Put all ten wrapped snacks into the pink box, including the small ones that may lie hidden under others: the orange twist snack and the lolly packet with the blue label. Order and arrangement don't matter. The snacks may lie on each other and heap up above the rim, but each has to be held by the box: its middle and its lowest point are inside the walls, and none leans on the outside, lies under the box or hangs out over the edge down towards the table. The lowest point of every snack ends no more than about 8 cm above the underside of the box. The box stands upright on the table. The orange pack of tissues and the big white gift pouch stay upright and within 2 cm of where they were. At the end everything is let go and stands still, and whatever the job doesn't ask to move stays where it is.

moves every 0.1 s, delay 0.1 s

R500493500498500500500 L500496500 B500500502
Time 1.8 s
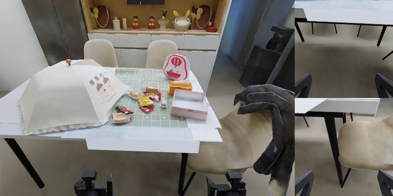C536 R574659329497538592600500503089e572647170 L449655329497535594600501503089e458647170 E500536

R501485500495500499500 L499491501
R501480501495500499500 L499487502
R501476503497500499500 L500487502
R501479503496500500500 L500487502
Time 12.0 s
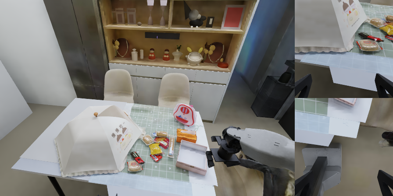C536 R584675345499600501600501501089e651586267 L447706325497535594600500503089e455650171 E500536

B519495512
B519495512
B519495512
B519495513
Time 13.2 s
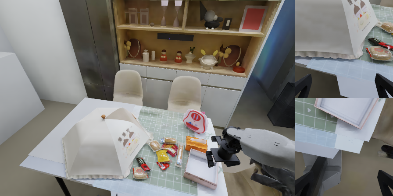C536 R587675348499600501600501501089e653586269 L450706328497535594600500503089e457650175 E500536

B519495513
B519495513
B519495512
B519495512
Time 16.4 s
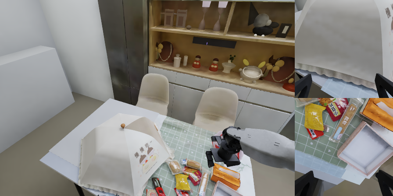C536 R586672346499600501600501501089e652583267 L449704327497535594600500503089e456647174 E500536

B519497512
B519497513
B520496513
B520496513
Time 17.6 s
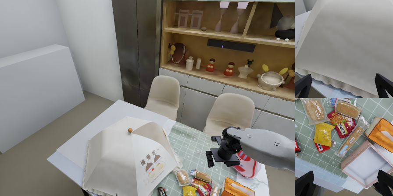C536 R588675350499600501600501500089e653586271 L451707332498535594600500502089e457650179 E500536

B520496513
B520497512
B520497513
B515498509
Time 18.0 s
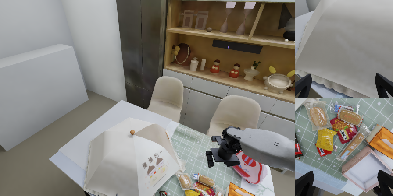C536 R586677350499600501600501501089e653588272 L449709330497535594600500503089e457652177 E500536

B510498505
B505499502
hold
hold
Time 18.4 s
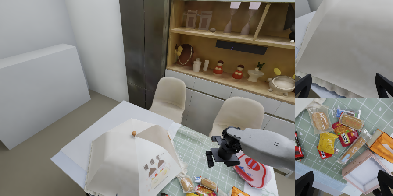C535 R586674348499600501600501500089e652585269 L449706329498535594600500502089e456649176 E499537

hold
E340643
E340643
E378597
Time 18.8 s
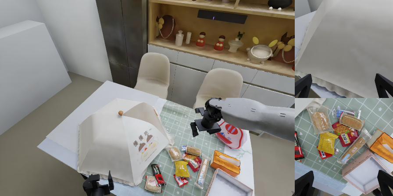C544 R571672354499600501599501513089e646583283 L437704318486535593599500515089e463647167 E490547

E449523
E491498
hold
hold
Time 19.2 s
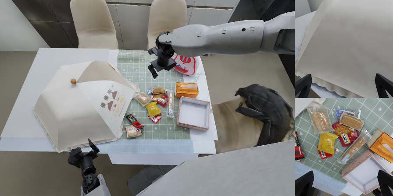C564 R521665363499600500585501553089e619577331 L415697275449535578584500555089e501640148 E468564

R498512494500502500500
R495525488500505500500
R495533482499505499500
R494536478498504499500e488511500
R494534481499504500500e489512499
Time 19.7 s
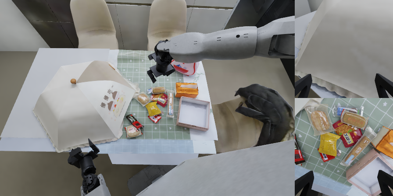C564 R520675359499600500588501547089e617580330 L415697275449535578584500555089e501640148 E468564

R494529486500504500500
R492528487500505501500
R493532482500505500500
R494533481500505499500
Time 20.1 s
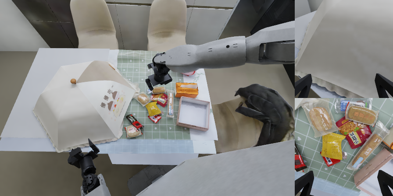C564 R518687353499600500591501541089e613586329 L415697275449535578584500555089e501640148 E468564

R494534480499504499500e490525489
R494534481499504500500e491527486
R496535480499505500500
R497536479499505499500
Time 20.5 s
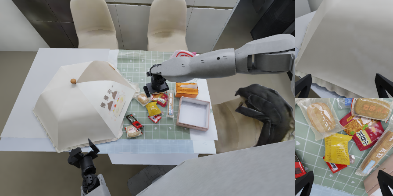C564 R515700348499600500594501534089e609595326 L415697275449535578584500555089e501640148 E468564

R495534481499505500500
R493529484499504500500
R496519488e494517488
R497516493500502500500e496515488
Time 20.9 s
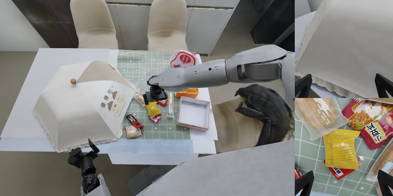C564 R513712341499600499596501528089e605602322 L415697275449535578584500555089e501640148 E468564

R500518493
R503518494500502499500
R501514495
R498510496
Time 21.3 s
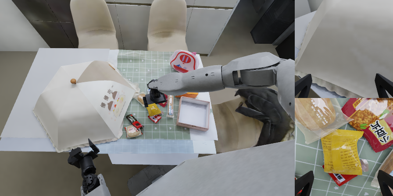C564 R513719340500600500597500525089e603607319 L415697275449535578584500555089e501640148 E468564

R498508497e498509491
R499507497500501500500e499510490
R501510493
R502510493
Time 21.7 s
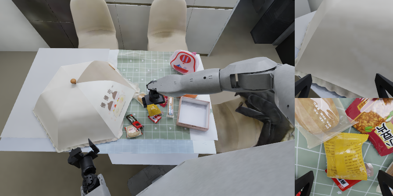C564 R512721340499600500597501524089e602610317 L415697275449535578584500555089e501640148 E468564

R501507496
R500503499
hold
hold
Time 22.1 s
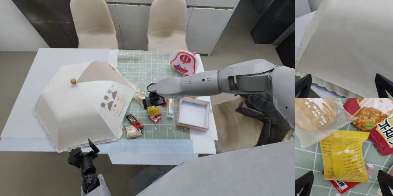C564 R513724339500600500597500524089e601611316 L415697275449535578584500555089e501640148 E468564

hold
hold
hold
hold
hold
R500498500
hold
R500498500
hold
R500498500
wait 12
R499508501500499500500
R498515501500497500500
R498517500500496500500
R497513498499497500500
